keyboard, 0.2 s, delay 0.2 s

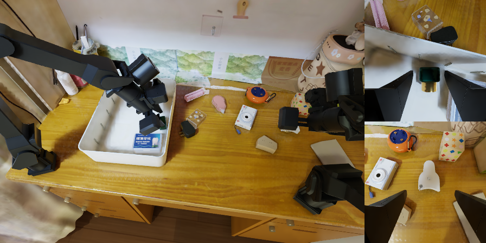R 366 471 340, 8 84 54, 99 0 -14, 82. L -75 512 394, 48 87 9, 17 0 -99, 53. Camera 566, 0 81 59, 100 0 0

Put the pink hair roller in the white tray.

L> d28 r25 w34 k1 q7 j2
